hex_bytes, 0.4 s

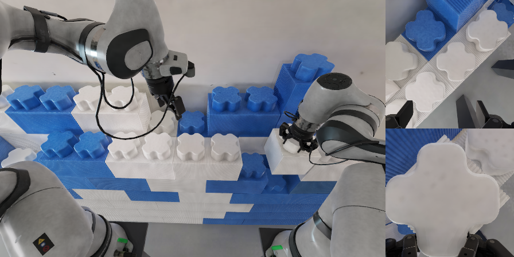R 391 609 449, 14 98 16, 70 2 -71, 57. L -84 441 474, 11 99 10, 68 0 -73, 90. Camera 1603, -1 74 67, 100 2 0

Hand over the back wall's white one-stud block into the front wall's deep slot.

7F7800879800800800D20800800800800800800000
